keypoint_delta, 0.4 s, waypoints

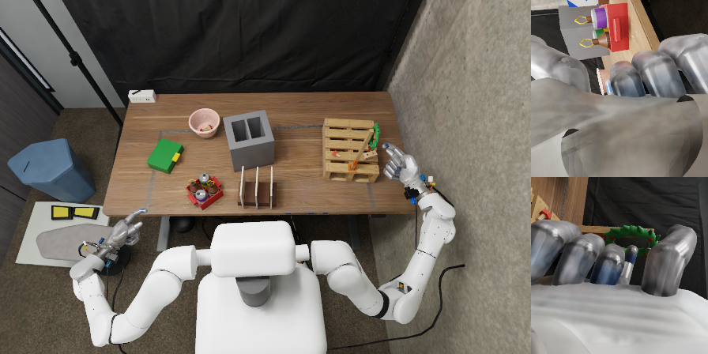R 434 993 628, -85 -31 42, -11 -68 -72, 49, tips -52 -140 220, -54 -208 221, -19 -163 137, 2 -167 131, 22 -172 125. L -511 1220 439, 96 -7 27, -17 65 74, 91, tips -53 115 214, -58 226 214, -11 152 136, 10 155 132, 31 158 127. Camera 1350, -1 89 46, 100 1 0

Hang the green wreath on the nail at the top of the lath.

R506504441504518520497483484t496510499i494489500r500500500 L500500500499502503501497497t500501500i500500500r500500500
